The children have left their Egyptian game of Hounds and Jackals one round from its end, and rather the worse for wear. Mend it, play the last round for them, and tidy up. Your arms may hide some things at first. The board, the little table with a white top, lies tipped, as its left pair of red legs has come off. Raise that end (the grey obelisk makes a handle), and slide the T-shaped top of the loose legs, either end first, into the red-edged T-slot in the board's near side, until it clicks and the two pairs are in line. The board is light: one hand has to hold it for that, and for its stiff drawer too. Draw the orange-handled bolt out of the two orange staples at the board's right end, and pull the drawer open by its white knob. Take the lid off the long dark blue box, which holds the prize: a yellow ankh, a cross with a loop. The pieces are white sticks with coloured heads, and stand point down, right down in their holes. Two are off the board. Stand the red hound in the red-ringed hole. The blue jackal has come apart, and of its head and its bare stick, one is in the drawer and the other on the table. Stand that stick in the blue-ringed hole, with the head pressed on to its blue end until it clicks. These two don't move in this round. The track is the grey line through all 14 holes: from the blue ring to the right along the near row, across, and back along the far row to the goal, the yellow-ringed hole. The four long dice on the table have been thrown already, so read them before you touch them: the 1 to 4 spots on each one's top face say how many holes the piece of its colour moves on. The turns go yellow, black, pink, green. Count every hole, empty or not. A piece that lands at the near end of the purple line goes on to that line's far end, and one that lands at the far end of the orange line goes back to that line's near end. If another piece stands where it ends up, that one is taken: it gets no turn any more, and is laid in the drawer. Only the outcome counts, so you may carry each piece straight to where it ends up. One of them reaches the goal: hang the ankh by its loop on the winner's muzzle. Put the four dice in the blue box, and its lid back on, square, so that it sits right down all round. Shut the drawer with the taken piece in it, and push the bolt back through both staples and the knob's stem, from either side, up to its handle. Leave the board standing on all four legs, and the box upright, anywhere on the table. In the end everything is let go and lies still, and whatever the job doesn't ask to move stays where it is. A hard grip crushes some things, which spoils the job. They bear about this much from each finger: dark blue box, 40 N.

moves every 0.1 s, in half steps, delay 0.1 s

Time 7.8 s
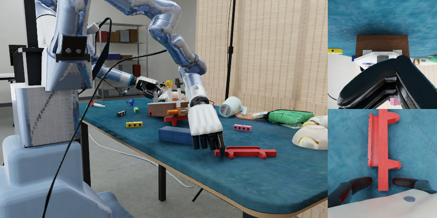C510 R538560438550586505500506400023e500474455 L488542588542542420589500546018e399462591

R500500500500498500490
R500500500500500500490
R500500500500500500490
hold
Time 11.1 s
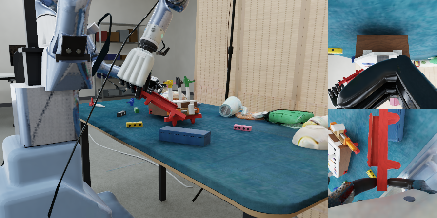C510 R482523473516580557463559428014e510450426 L489538587541548422589500546018e398457593

R435488603544478496490 L505468489510500507490
R434488605542480495490 L505466489512498508490
R436496604542482495490 L506466487512498508490
R440506602545484494490 L507466486512500508490
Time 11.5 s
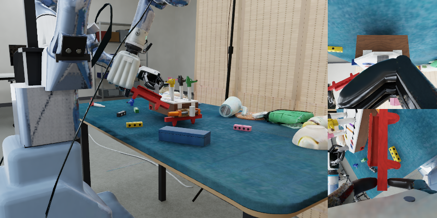C510 R470521493509560580474579444014e509456431 L490532585538557427589500546018e398447595

R448528598545490494490 L509468487512500508490
R454544597548494494490 L507468486511498505490
R459554596549496492490 L507472486511498505490
R457558594548498494490 L509472487510498507490
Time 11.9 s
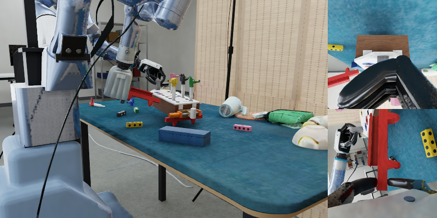C510 R462527514507529595483595472014e503470433 L491525581535565433589500546018e402438594

R459562596548500494490 L509472487510500507490
R462562595546500493490 L507472486511500505490
R461558589541500494490 L505484493508498503490
R461552585537500496490 L503494499
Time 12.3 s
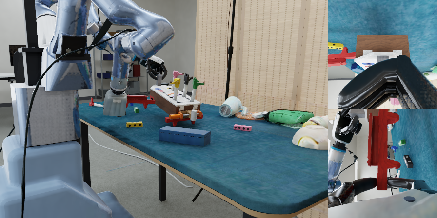C510 R455539533507496600490599505014e490487430 L493520578533571438589500546018e407430592

R464540570520500499490e466530542
R466528557e490514561
R475510534 L499500504
R488504511 L499500504
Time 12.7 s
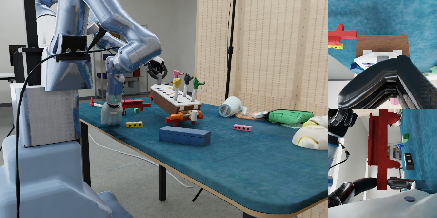C510 R450546546507484598491598517014e482494437 L493520578533571438589500547018e408430592

hold
hold
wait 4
R509500504499502494490
R520502509498504492490
